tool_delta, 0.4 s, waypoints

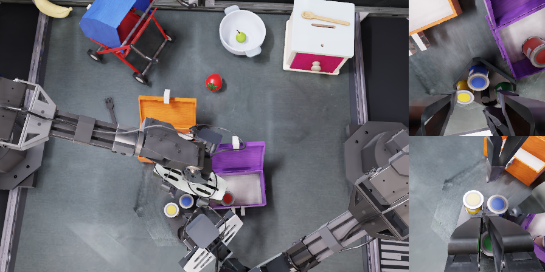R -32 868 45, -59 55 59, 70 0 71, 0. L -35 863 89, -9 98 -18, 92 1 -40, 49. Camera 939, 1 97 26, 100 -1 0

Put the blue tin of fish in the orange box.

R473505514498497499500 L505500533500500501501
